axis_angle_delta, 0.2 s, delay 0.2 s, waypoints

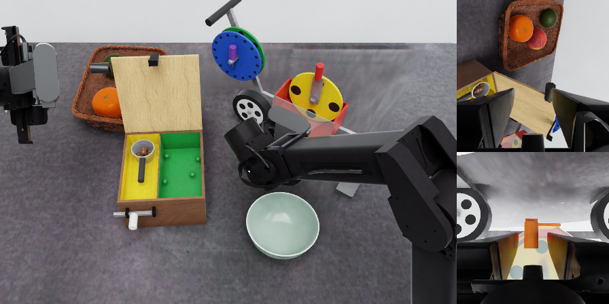R 417 -152 95, 73 -46 -50, 53 85 -1, 35. L 385 292 278, 73 -21 -65, 68 6 73, 43. Camera -138 0 753, 63 -1 -78, 0 -100 1

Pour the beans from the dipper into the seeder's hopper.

right position: -3.3 1.3 2.2; rotation: -0.17 -0.44 0.88 0.6; gripper: 3.7
left position: -1.2 -3.3 -3.9; rotation: -0.60 0.16 0.79 18.0; gripper: 2.6
